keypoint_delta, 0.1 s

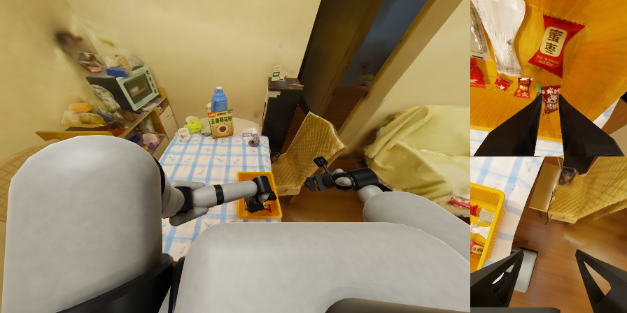R 393 563 364, -13 87 48, 97 0 26, 89. L 86 667 275, -1 100 -2, 25 -1 -97, 27. Base. Camera 711, 0 72 69, 100 0 0

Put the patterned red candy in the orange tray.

R500500500500500500500500500 L502502501499499506502499497 B500500500
